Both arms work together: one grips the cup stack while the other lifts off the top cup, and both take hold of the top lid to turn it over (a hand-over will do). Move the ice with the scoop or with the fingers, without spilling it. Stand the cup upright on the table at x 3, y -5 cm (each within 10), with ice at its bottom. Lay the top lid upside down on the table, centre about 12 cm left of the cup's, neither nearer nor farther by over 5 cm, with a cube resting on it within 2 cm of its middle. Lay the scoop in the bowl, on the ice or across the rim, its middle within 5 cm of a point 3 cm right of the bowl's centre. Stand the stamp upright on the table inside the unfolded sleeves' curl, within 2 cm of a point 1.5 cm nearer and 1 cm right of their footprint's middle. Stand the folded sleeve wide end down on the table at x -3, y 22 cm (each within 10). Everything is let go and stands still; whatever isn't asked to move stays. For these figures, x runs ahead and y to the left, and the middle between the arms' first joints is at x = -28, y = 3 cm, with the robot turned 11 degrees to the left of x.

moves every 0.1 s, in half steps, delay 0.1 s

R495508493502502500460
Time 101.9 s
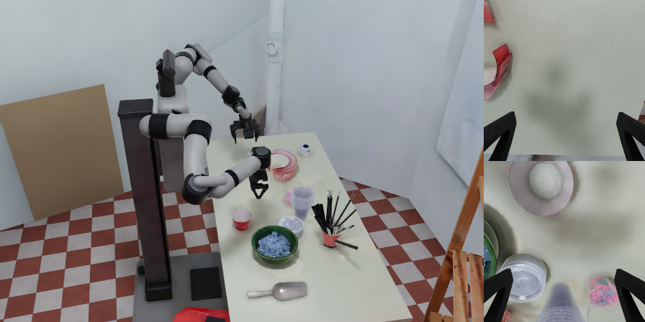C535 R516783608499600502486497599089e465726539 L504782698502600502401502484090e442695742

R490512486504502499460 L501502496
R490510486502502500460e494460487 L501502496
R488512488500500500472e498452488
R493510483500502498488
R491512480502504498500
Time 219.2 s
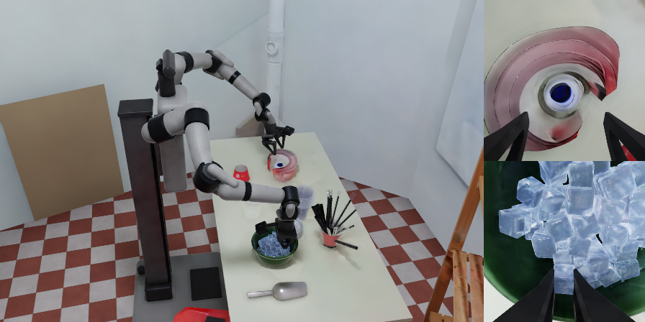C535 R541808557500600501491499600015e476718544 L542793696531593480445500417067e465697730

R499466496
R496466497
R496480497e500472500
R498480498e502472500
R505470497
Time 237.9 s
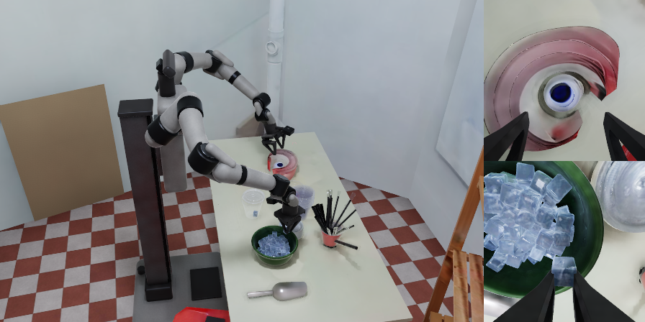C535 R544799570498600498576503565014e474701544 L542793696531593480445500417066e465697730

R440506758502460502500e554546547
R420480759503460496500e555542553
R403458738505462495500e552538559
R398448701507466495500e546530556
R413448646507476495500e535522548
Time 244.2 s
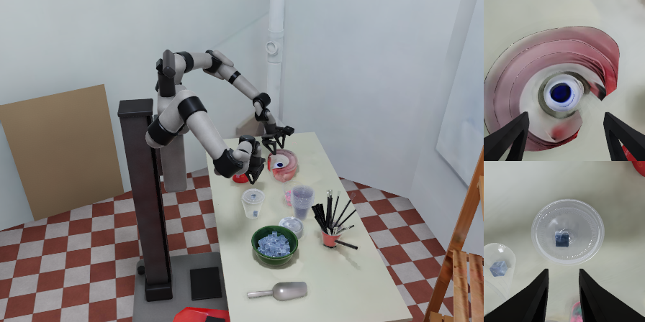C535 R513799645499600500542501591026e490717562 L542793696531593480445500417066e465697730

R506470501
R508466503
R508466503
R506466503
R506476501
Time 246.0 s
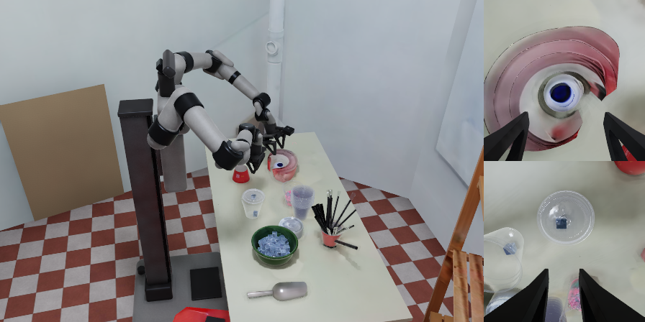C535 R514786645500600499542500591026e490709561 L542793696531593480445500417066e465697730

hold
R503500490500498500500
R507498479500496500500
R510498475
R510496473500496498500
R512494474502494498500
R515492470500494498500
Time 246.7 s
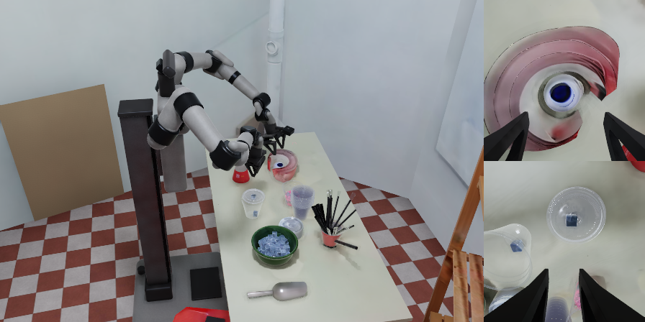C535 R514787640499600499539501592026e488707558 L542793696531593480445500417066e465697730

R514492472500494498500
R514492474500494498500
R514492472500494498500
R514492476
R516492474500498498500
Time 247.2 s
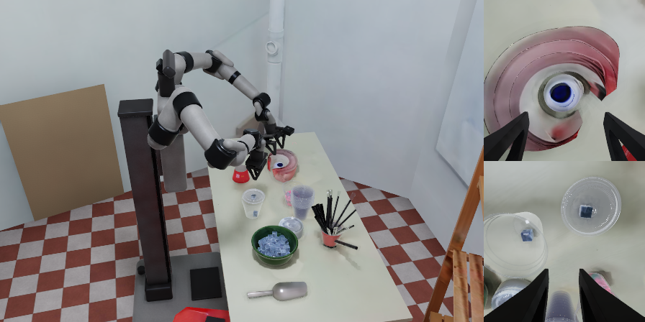C535 R515786633499600499534501594026e485703554 L542793696531593480445500417066e465697730

R514492474502494498500
R517494470
R517494468500496498500
R515492470500494498500
R515492470500494498500
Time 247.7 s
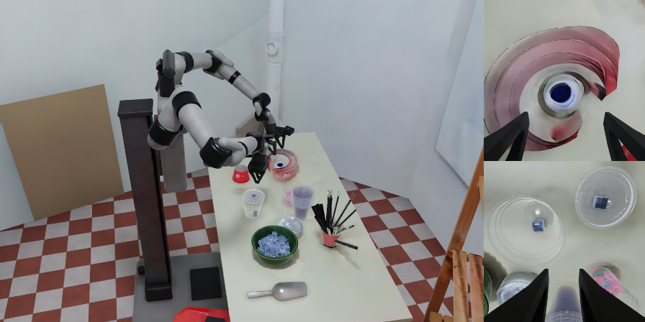C535 R517785627499600500530501596026e481700551 L542793696531593480445500417066e465697730

R517492470500496498500
R514494474500496498500
R514494476500496498500
R514492474500494498500
R517492468
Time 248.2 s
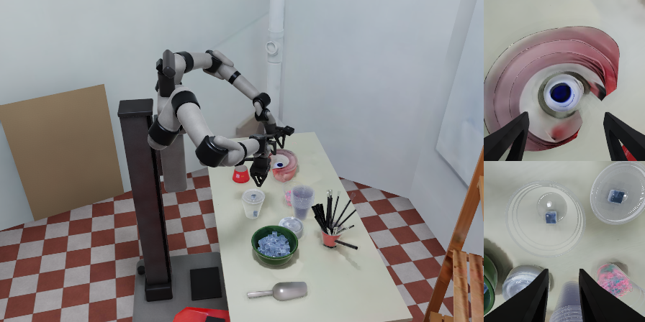C535 R519785620499600500525501597026e478697549 L542793696531593480445500417066e465697730

R517492468498496498500
R515492468498494498500
R517492470500494498500
R517492470500494498500
R514494474
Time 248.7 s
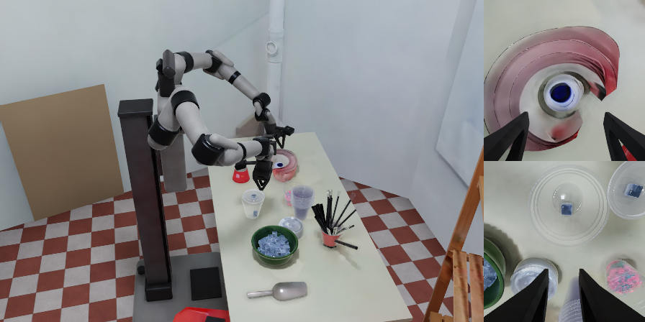C535 R521784613498600500520501598026e476694547 L542793696531593480445500417066e465697730

R512492474500496498500
R514492472500494498500
R517492466498494498500
R517494468499494496500
R517494470501494496500
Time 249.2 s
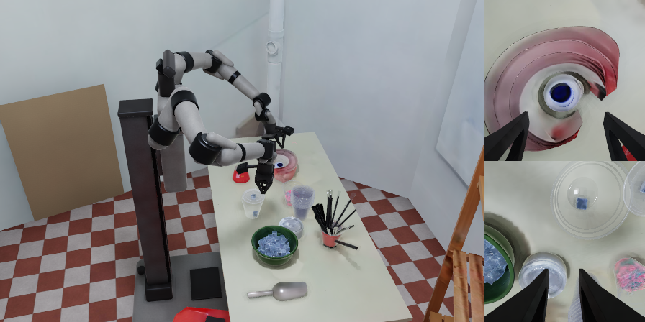C535 R523783606498600500516501599026e474693546 L542793696531593480445500417066e465697730

R515492468500494498500
R515492466498494498500
R512494472
R514494474500496498500
R514494472500494498500
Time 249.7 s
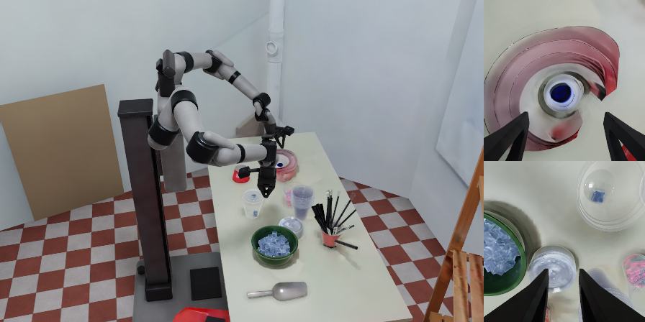C535 R525782600498600500511500599026e472691545 L542793696531593480445500417066e465697730

R515494466498494498500
R513494468498494498500
R513492468500494498500
R513494468500494498500
R513496468498494500500
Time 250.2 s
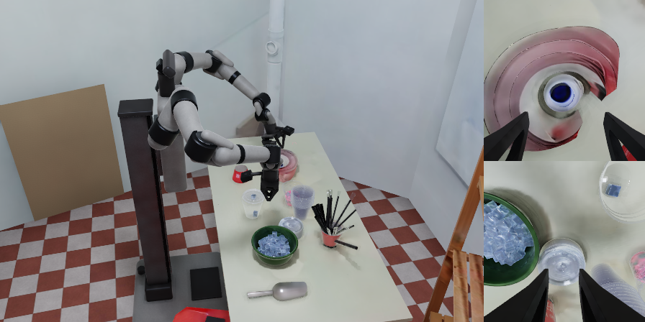C535 R527781593499600500506500600026e471690544 L542793696531593480445500417066e465697730

R510496473
R510496475500494498500
R510496471500492498500
R511496465
R511496467498496500500
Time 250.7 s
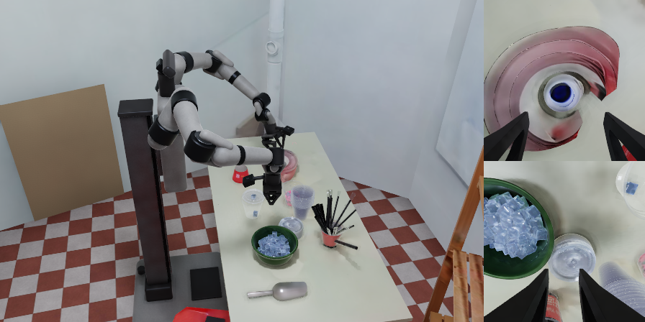C535 R529780586499600500501500600026e470690544 L542793696531593480445500417066e465697730

R511496469500494498500
R511496467500494498500
R509496465498494500500
R508496473
R510496473500494500500
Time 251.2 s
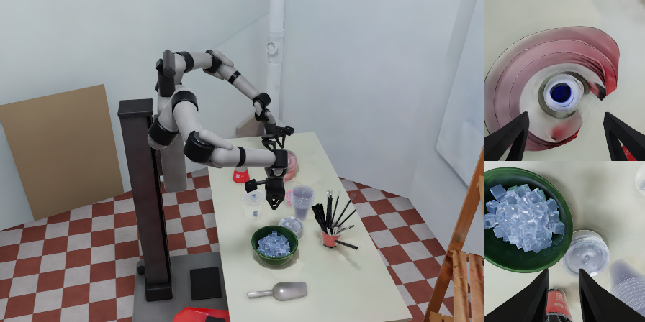C535 R531779579499600500497500600026e470690544 L542793696531593480445500417066e465697730

R510496471500492500500
R511496467
R509496471500494500500
R509496469500494498500
R509496467498494498500
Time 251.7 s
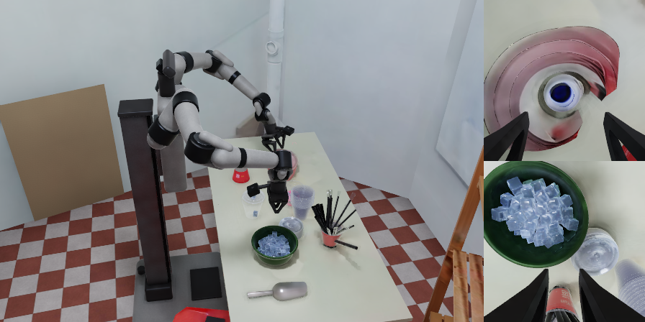C535 R533778573499600501491499600026e471690543 L542793696531593480445500417066e465697730

R507496467498494500500
R509496471
R509498471500496500500
R506498473500494502500
R506498473498496502500
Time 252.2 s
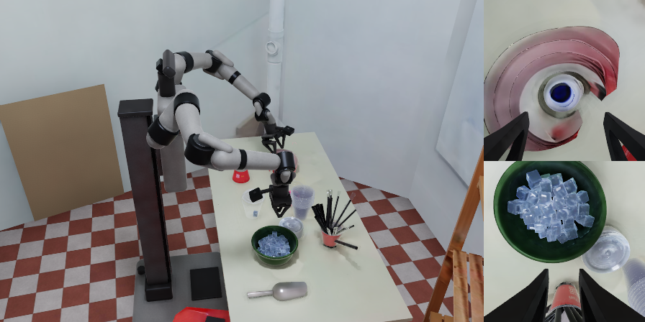C535 R535778566500600501487499599026e471691543 L542793696531593480445500417066e465697730

R506498477498496500500
R505498481
R505498481500496500500
R505496481
R503498480498498500500
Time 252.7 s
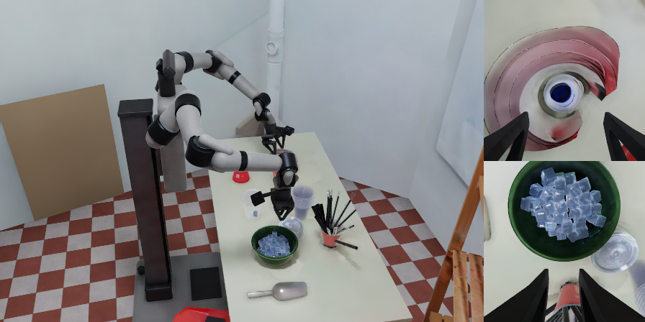C535 R537777561500600501483499599026e471693542 L542793696531593480445500417066e465697730

R503498482498496500500
R502498484
R502498488e503492505
R502498488e503490507
R508494487498498500500
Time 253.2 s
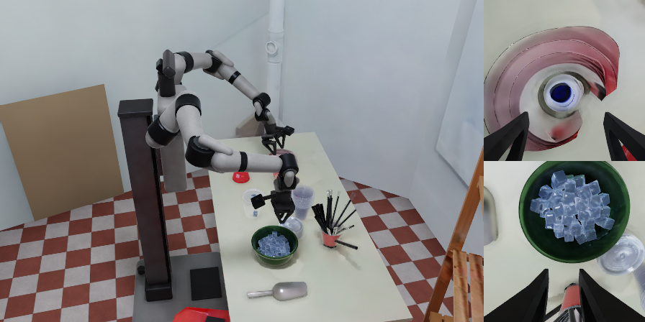C535 R536778557498600500482500598026e471693542 L542793696531593480445500417066e465697730

R511492496
R507496493500496498500
R506496489
R504498488
R502498490
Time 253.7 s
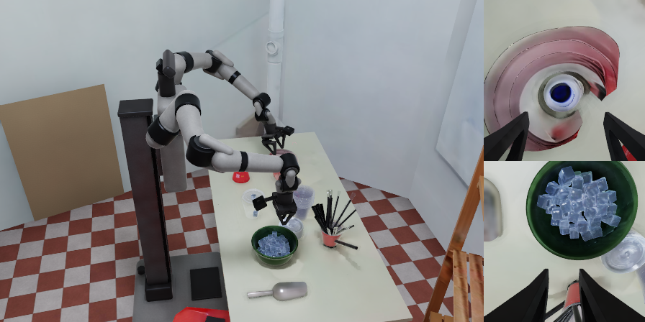C535 R538777555500600500480500598026e471693543 L542793696531593480445500417066e465697730

R504496488500498500500
R502496488
R502498490498498502500
R501500492
R503498496e503490507
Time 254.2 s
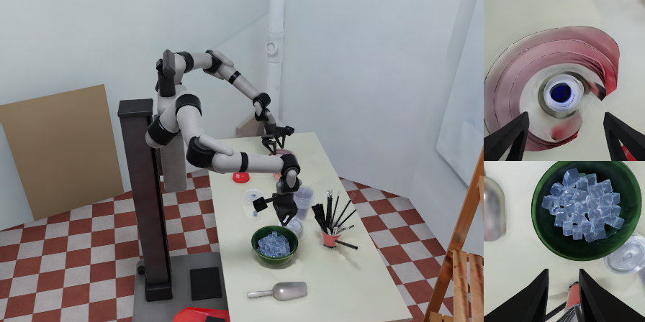C535 R538776553499600500479500598026e472693543 L542793696531593480445500417066e465697730

Re501490506
R506494501
R510494502
R508494499
R508494499
R506496499
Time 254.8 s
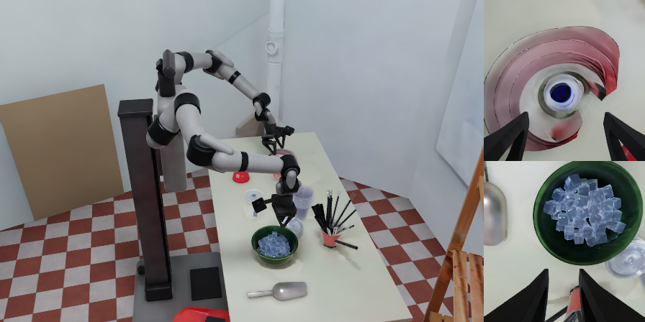C535 R537777553497600499479500598026e472692543 L542793696531593480445500417066e465697730

R506496499
R506496501
R506496499
R506496499
R506496499
R506508499
R506520501
R504528501
R502534500
R502532500
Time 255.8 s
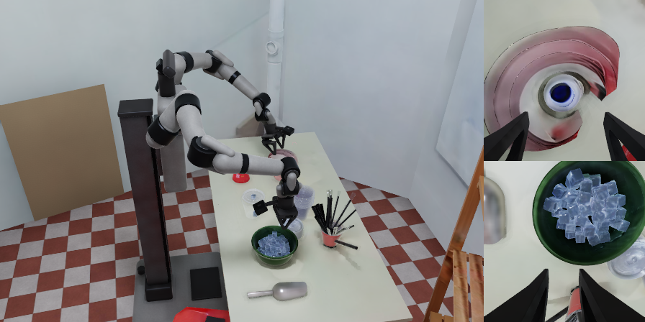C535 R538780553499600499479501598026e473694543 L542793696531593480445500417066e465697730

R502520502
R502520500
R502526498
R502532500
R502532502
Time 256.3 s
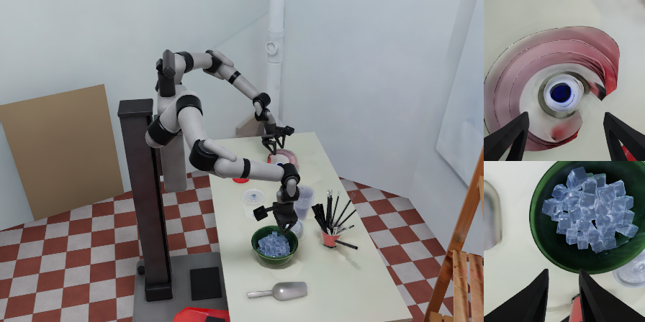C535 R539787553499600499479501598026e474697544 L542793696531593480445500417066e465697730

R504530501
R504530501
R504530501
R502520500
R502518500e507502505
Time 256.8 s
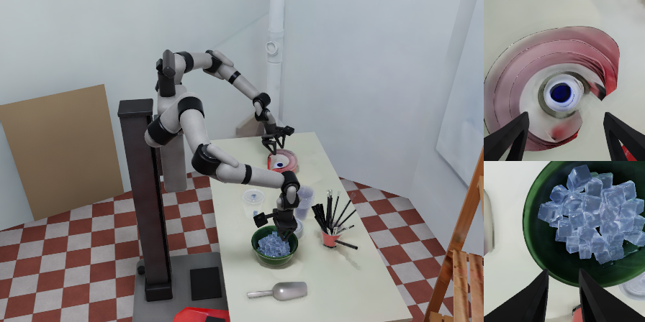C535 R539794553498600499479501598026e476701544 L542793696531593480445500417066e465697730

R504520499e507504507
R502522500
R503522505
R500524502
R498522500
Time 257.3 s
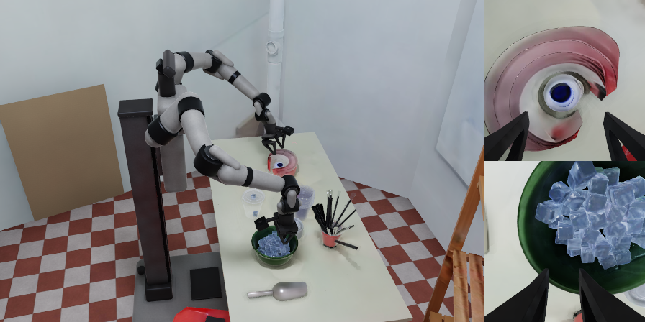C535 R540798553499600499479501598026e477703545 L542793696531593480445500417066e465697730

R500518500
R500516500
R500514500
R502512500
R502512500
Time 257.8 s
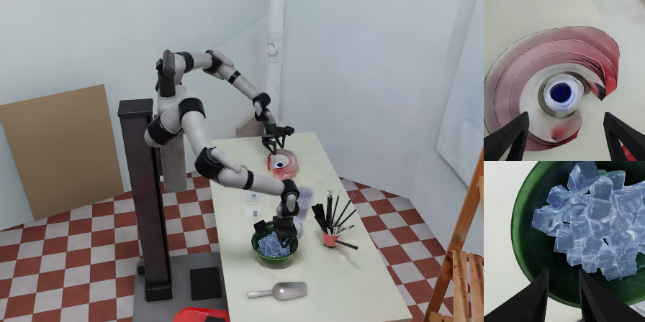C535 R539802552498600499479501598026e478706546 L542793696531593480445500417066e465697730

R504508503
R502506500
R504508501
R502510498
R502510500
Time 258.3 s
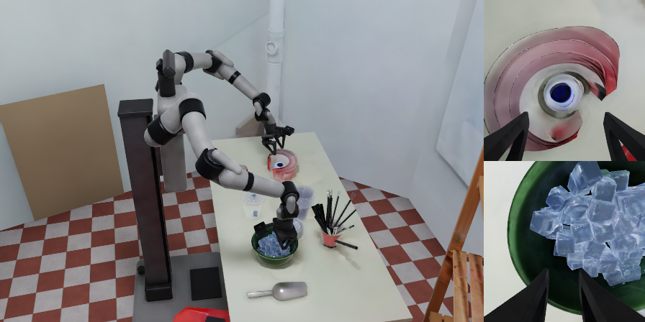C535 R539804553498600499479501598026e478707546 L542793696531593480445500417066e465697730

R502510500
R504510501
R502510500
R502510500
R502510500
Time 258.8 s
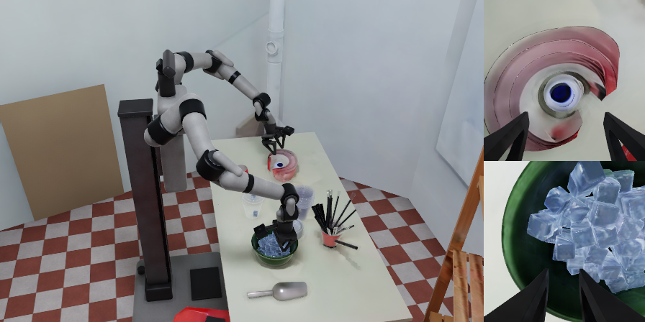C535 R539807553498600499478501598026e479709546 L542793696531593480445500417066e465697730

R504506501
hold
hold
hold
hold
hold
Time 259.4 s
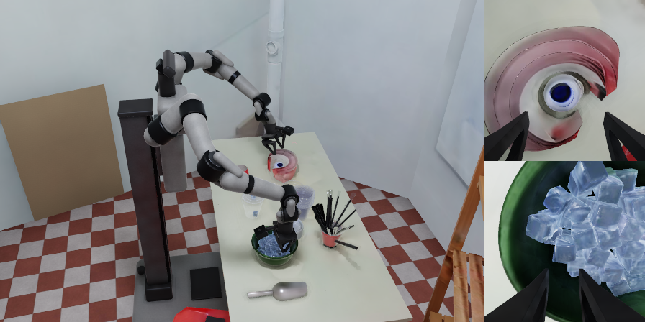C535 R539808553499600499479501598026e479709547 L542793696531593480445500417066e465697730

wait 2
R498504500
R496508499
R496514499
R496518497
R490514498
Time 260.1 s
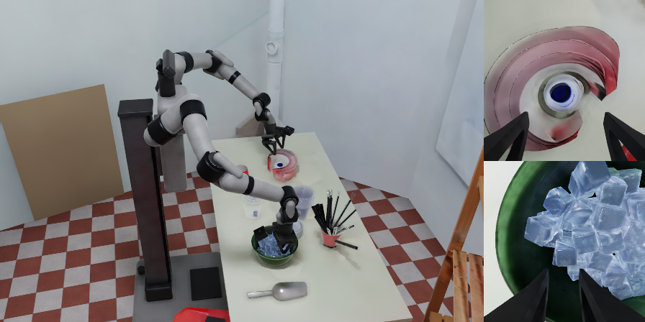C535 R539810552499600499479501598026e479710547 L542793696531593480445500417066e465697730

R486508498
R484506496
R481504495
R482506497500500502495
R488504496500500500495
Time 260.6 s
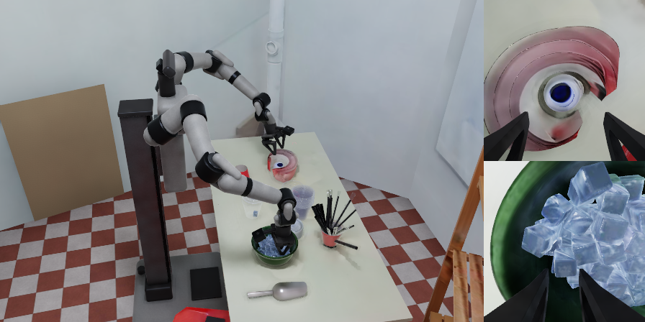C535 R538811552500600500478500598025e478710546 L542793696531593480445500417066e465697730

R494502497500500500490
R492502499500500502490
R492502501500498502491
R494502501500498502493
R492502501500500502495
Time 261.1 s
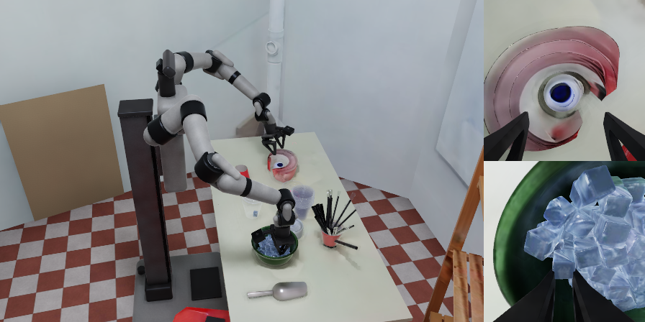C535 R538811552501600500479500598014e477710546 L542793696531593480445500417066e465697730

R492502501500500502495
R492490499498500502505
R492478499
R494478499
R499474496
